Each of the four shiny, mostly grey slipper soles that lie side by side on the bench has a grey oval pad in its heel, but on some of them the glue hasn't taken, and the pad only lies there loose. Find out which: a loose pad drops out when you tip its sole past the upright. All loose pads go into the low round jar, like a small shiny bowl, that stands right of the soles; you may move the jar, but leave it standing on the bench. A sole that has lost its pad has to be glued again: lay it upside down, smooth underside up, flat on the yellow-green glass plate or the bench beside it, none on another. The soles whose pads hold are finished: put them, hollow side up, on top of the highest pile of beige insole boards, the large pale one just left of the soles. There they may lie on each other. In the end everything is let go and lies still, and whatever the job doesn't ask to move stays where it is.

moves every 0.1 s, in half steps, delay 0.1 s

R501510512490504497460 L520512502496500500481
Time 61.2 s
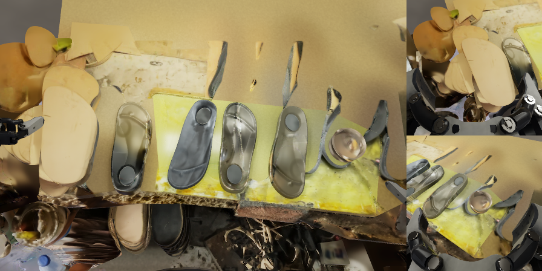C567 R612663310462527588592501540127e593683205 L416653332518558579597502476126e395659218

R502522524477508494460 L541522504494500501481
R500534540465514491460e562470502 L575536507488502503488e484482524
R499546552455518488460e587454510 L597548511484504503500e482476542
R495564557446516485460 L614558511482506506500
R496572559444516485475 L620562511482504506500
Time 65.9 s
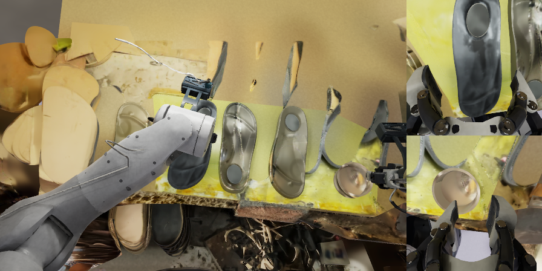C567 R613696313502594535600499499043e637605224 L504701342511591539596500472107e435654271

R499518494500532502500 L503542486
R499524492500540502500 L501552490
R497538492500534502500 L499548494e493504495
R495550492500526502500 L497538494e494500499
R493552495500514500500 L492518503
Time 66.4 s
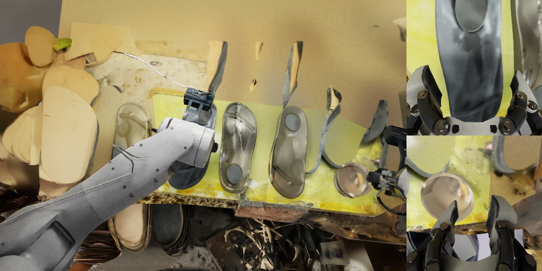C567 R615702312512594533595499469043e637611224 L505710340513591539596499471107e435657269

R498546498 L494508501
R498524500 L498504498
R500508502
hold
hold
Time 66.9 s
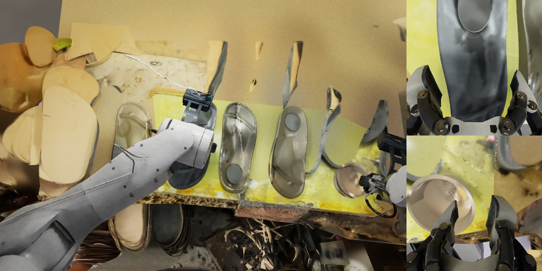C567 R614709311513594532594499466043e638619225 L505712340512591539596500472107e435656269

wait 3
L498504500
L498508500
L500510500
L500512500
L500512500
L498514498
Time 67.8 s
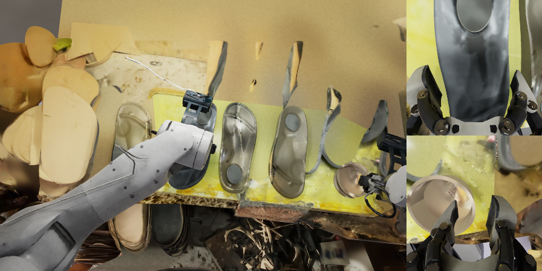C567 R614709311513594532594499466043e638619225 L505713340512591539596500471107e435657268

L500500500
L500500500
hold
hold
hold
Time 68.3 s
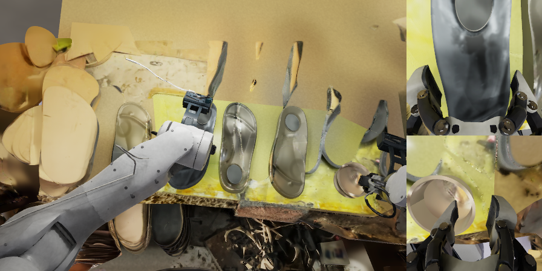C567 R614709311513594532594499466043e638619225 L505714340512591539596500471107e435657268

R500502500 L500498502
R500504500 L500496500
R500504498498500502460 L500496500502500500460
R500502500498500502460 L500498500502500500460
R500500500500500500471 L500500500500500500460
R498500500502500500492 L500500500500500500461
R498500500500500500493 L500500500500500500462
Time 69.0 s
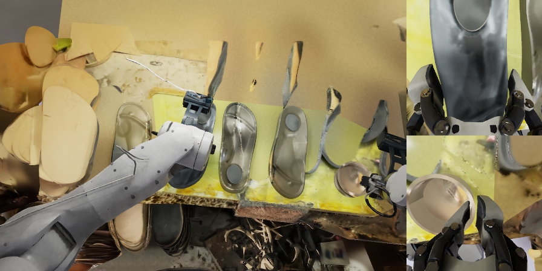C567 R615709311513594532594499466008e638620225 L505714340512591540596500471099e435657268

R498500498498500500493
R498502500500500500493
hold
hold
L500480500
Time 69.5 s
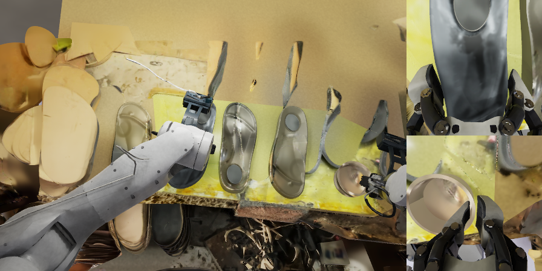C567 R614709312513594532594499466008e638620225 L505714340512591540596500471099e436657268

L500462500
R491482507502500504493 L503442506488496503490
R482462518505500506493 L503434510475492508490
R453444533509492505493 L508430521467488513490e557406569
R425438539511488507493 L508436521461484516490e566360580
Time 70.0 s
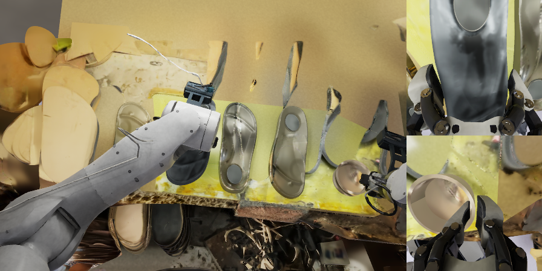C567 R612706313511594533594501466008e637622226 L505704339506597525597500475098e439648275

R391452532509482507493 L494436525465480517490
R374464530509476505493 L477432532472478519490
R358478524505472506493 L464428525481474508490
R361486519502472502493 L450422525492470501490
R359490515502472500493 L439426512499468486490
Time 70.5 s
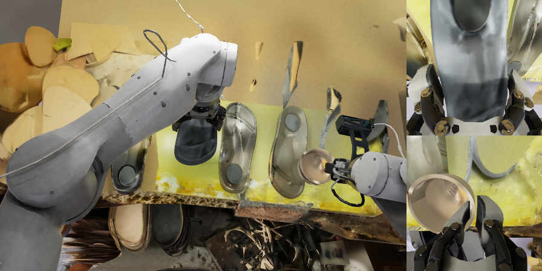C567 R584699318502593537599504484008e631644233 L504688341499600495600501494098e451618287

R361492513502470500493 L436428504506468477490
R361494513502470500493 L443436495508472473490e364474485
R365496513502472498493 L457444492509476473490e383480475
R367496513500472498493e441496594 L456452498510478481490
R369496512500472498493 L462456502508478481490
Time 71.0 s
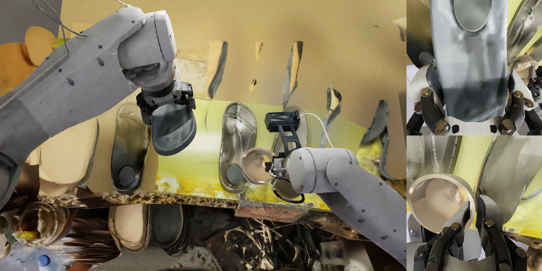C567 R550699320494593536599503510008e616655254 L490673342520598501596480521098e424609284

R371496516502472496493 L461454512510472483490
R369500512500472496493e417486582 L448450521513464489490
R379504511500474496493 L450456525515466493490e456426464
R387506513502476496493 L458462528516470497490
R413514512502482498493 L472472519510476497490
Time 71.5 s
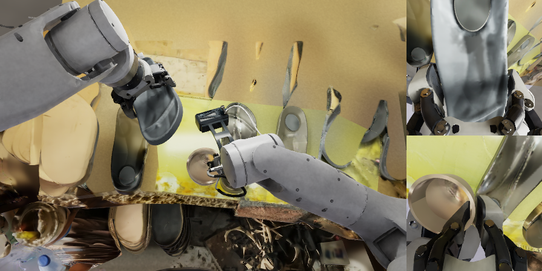C567 R517701322488594532594500534008e598653273 L481661345531593518582464544098e409594276

R435518510502486500493e452488529 L481476514506482495490
R467522509500492500493e478484518 L489486507504490498490
R485522507 L496494502
R495524507 Le510468495
R496526500 Le514462495
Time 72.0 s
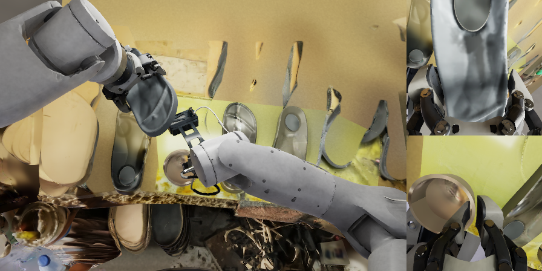C567 R505706323486594531591499542008e588652278 L478658348532592525576460552098e406591274

R500514502e500496502 L496496504
Re501490506
R504500504500500498527 L504498500
R504500504500502498527
R502498504500502500520
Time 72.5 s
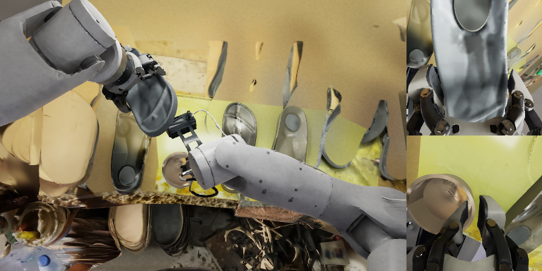C567 R505709323486594531591499542021e588653278 L477658348531592525576460552098e407587273

R500496502
hold
hold
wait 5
R502480500
R502460500
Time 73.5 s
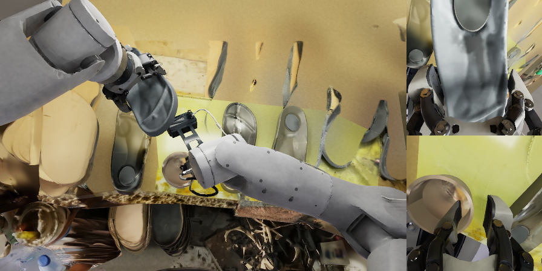C567 R505709323486594531591499542033e589652278 L477658348531592525576460551098e408586273

R525442510506496503500
R548436518511492505500 Le514468495
R583438526513490509500e593462469 L509504493495492494490e516468497
R599440529515486513500e612464449 L513508489493484495490
R618446537519488512540 L536518477487474485490
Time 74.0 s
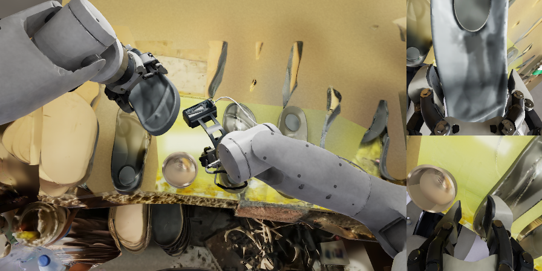C567 R517695327479591536588501548033e602645274 L479658348532591525573459555098e409583273

R616452533517486514540 L551524469482466480490
R617458531517488512540 L559528462478460476490e511496505
R618458533517488512540 L563528460477454474490e515488505
R618460533517488512540 L559530462478454476490
R624462536517490512529 L561532460475454474490
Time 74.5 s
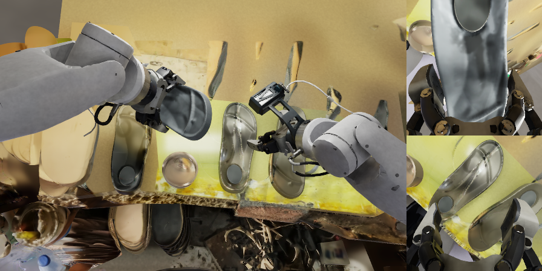C567 R546682335462580546579503561100e625638254 L493663340542588523538459583098e411585274

R624462534515490513513 L561534460476454476490
R624462536515490513500e525482445 L562532458476454476490
R626462536517490512500e516490458 L564532458475454474490
R626464536515490513500 L562534456475454474490e493570515
R618466533513490513500 L542530458481462466490e462592500
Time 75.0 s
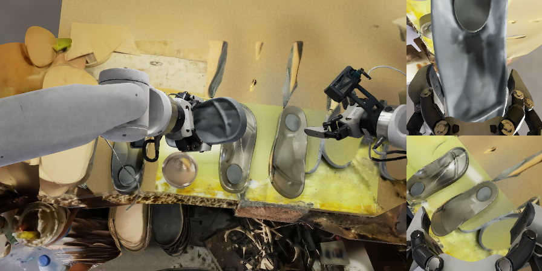C567 R576672344446567551570502572121e634632239 L509669331552581527491474596098e411591276

R608468534513492513500 L528522457486468453490
R583474526511496509500 L487514467501482448490
R560480520509498507500 L463508469513496445490e406584424
R527490511504498504500 L445514475511496449490e418580421
R511498507 L451514474509496451490
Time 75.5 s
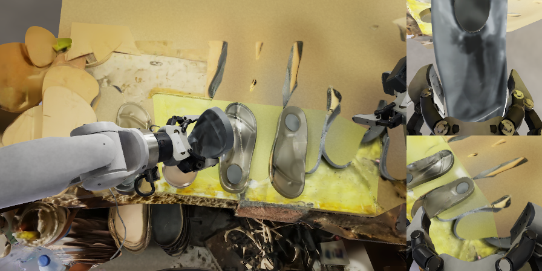C567 R596665350437557553565500576121e634632239 L510670324578550537467483593098e396611267

L458512480510496459490
L460516484507496465490
L467514489505496471490
L471514493504496476490
L478512496502496482490
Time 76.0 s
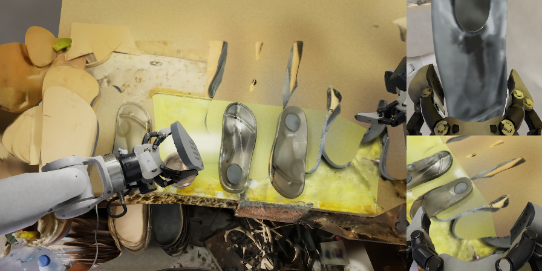C567 R597665350437557553565500576121e633632240 L502670320590515540462485591098e388622256

L482512498501496488490
L490508501
L494508503
L498506502
L498504502
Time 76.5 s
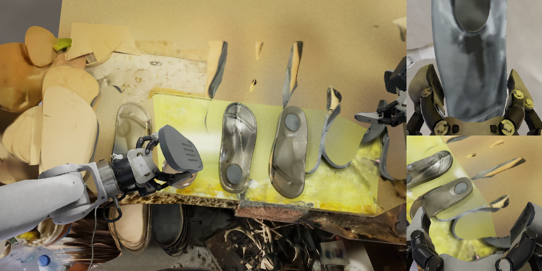C567 R597665350437557553565500576121e633632240 L499671319591508541460486591098e387624255

L498504502
hold
hold
hold
hold
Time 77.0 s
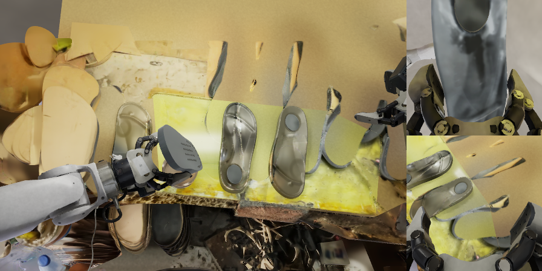C567 R597665350437557553565500576121e633632240 L499671319590508542459487590098e387623255

L498486500500502502490
L496472500502502504490
L474468506510510519490
L457472512517520533490
L440476524524524542490
L434486524524526546490
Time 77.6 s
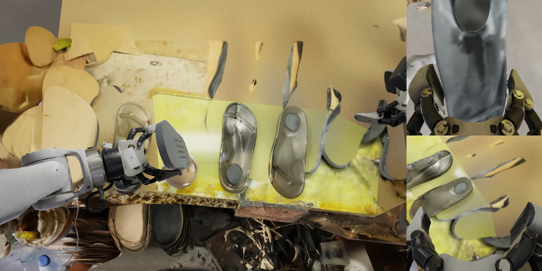C567 R597665350437557553565500576121e633632240 L493666319592521532474474593098e384617253

L430492529527524548490
L430498529527524548490
L430502527525526548490e500480498
L430504527525526548490e502484502
L434502528526524546490
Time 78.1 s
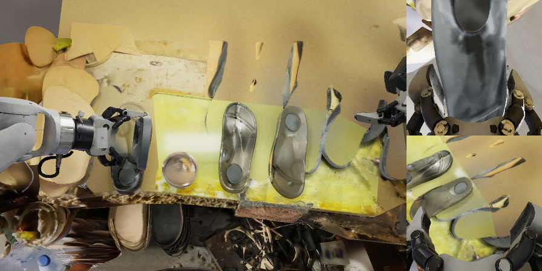C567 R597665350437557553565500576121e633632240 L476668324581556517516450585098e383608252

L436506526524526546490
L436510522524526546490
L436512522524526546490
L436514520522526546490
L438514522523526548490
